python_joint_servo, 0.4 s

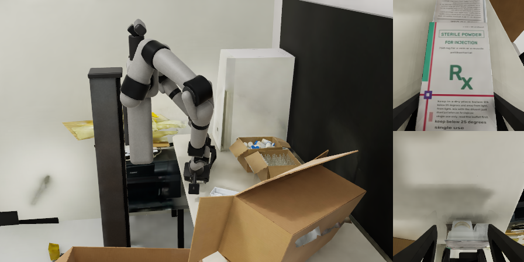R joints -65 43 -125 -102 -134 3 -10, 212 -77 29, 18 54 -82, -95 30 -1, 53. L joints -19 63 -61 -103 2 -15 -46, 256 89 19, -22 -71 -67, -96 29 0, 70. Camera -59 -1743 866, 15 93 -34, 99 -16 0
right.servo_j([-1.143, 0.744, -2.180, -1.789, -2.334, 0.058, -0.175])
right.gripper.move(0.053)
left.servo_j([-0.338, 1.104, -1.065, -1.805, 0.034, -0.256, -0.804])
left.gripper.move(0.070)

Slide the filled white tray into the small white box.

right.servo_j([-1.126, 0.655, -2.166, -1.765, -2.274, 0.056, -0.203])
right.gripper.move(0.040)
left.gripper.move(0.067)
